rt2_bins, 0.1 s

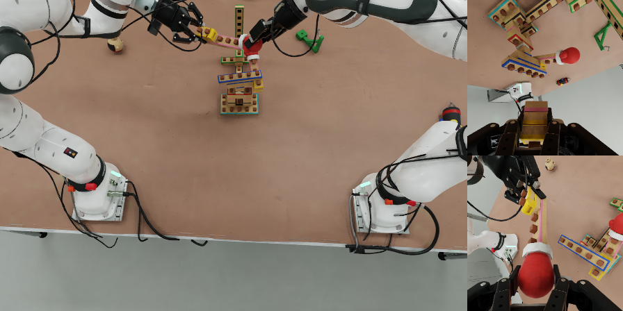R 329 -27 406, -13 66 -74, 56 -57 -60, 50. L 407 127 346, -22 -85 -48, 88 -39 28, 32. Camera -307 -3 1138, 36 2 -93, 5 -100 -1

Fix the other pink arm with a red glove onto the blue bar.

0 128 128 128 128 128 128 227 128 128 128 128 128 128 255
